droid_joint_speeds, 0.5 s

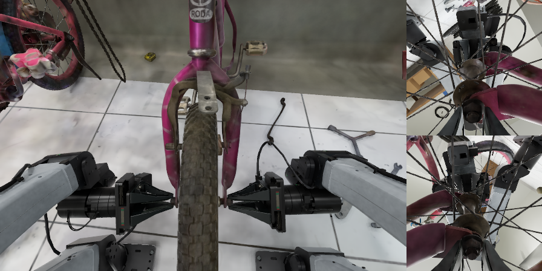R joints 1 79 33 -85 -86 17, 125 -60 184, -6 100 -5, -85 -8 -52, 18. L joints 9 72 30 -93 83 -9, 119 80 189, 7 -99 -9, 81 1 58, 18. Camera 57 -5 564, 50 4 -86, 4 -100 -2

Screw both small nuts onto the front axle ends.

[-0.12, -0.03, -0.07, -0.07, 0.00, 0.56, 0.88, -0.20, 0.11, 0.11, 0.08, 0.01, 0.46, 0.88]
